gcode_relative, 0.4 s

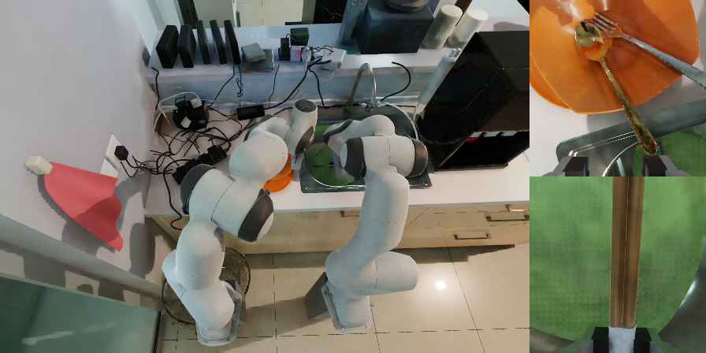R 553 -311 -69, 1 39 -92, -100 5 1, 13. L 492 -123 145, 1 -1 -100, 94 -33 1, 32. Camera -143 48 1095, 50 -2 -87, -9 -100 -2

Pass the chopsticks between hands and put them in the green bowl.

T1 G91 G1 X-0.4 Y-0.3 Z-20.0 A0.1 B-0.2 C0.1 S0.0
T2 G91 G1 X9.9 Y-11.5 Z-5.5 A-0.1 B0.1 C13.5 S31.6
